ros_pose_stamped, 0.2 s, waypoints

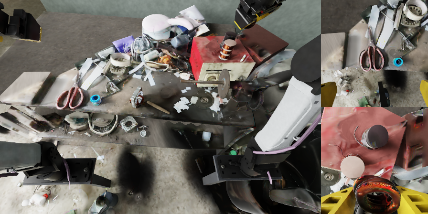R 393 -306 279, 31 -10 -94, 38 -90 22, 43. L 272 346 307, 45 -3 -89, -3 -100 2, 94. Camera -86 -7 547, 52 -2 -85, -2 -100 1
right_pose: {position: {x: 0.3926, y: -0.3060, z: 0.2787}, orientation: {x: 0.963, y: 0.210, z: 0.143, w: 0.085}}
right_gripper: {position: 0.0426}
left_pose: {position: {x: 0.2723, y: 0.3459, z: 0.3066}, orientation: {x: 0.973, y: -0.014, z: 0.232, w: 0.012}}
left_gripper: {position: 0.0944}

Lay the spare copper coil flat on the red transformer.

right_pose: {position: {x: 0.4121, y: -0.3310, z: 0.2616}, orientation: {x: 0.956, y: 0.249, z: 0.128, w: 0.093}}
right_gripper: {position: 0.0000}
left_pose: {position: {x: 0.2722, y: 0.3459, z: 0.3066}, orientation: {x: 0.973, y: -0.014, z: 0.232, w: 0.012}}
